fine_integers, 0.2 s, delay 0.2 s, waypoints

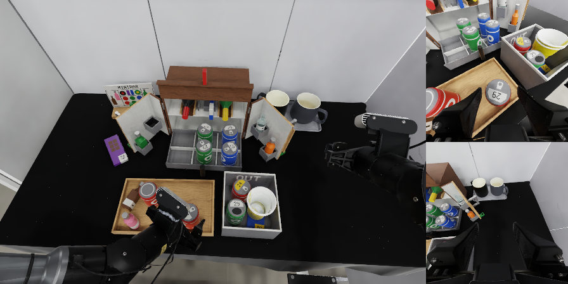R 283 -340 235, 72 -7 -69, -11 -99 -2, 70. L 184 16 79, 58 -39 -71, -55 -83 1, 71. Camera 21 -49 638, 57 1 -82, 2 -100 0
28261,-34045,23499,28583,-1776,12320,6972,18355,1641,7877,25998,-7778,10607,7125

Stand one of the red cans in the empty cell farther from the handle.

28231,-34046,23563,28520,-1828,12220,7036,18776,1616,7026,26174,-7770,10626,6615
